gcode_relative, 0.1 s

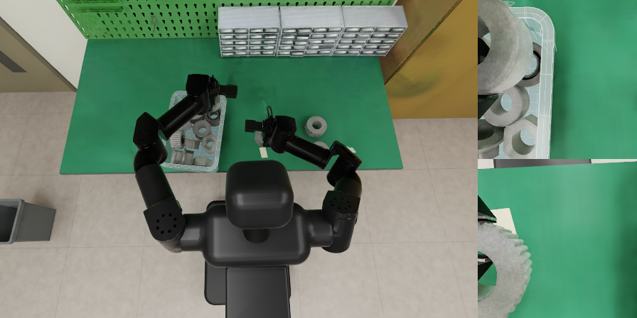R 443 -100 88, 1 16 -99, 99 -11 -1, 35. L 584 163 203, 6 -1 -100, -99 10 -6, 30. Camera -34 40 1261, 32 0 -95, -3 -100 -1

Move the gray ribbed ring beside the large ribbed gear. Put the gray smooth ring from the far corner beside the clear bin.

T1 G91 G1 X4.6 Y-8.9 Z0.3 A0.0 B-0.2 C-0.4 S15.7
T2 G91 G1 X-6.1 Y-9.6 Z1.6 A0.0 B0.1 C-1.0 S15.6
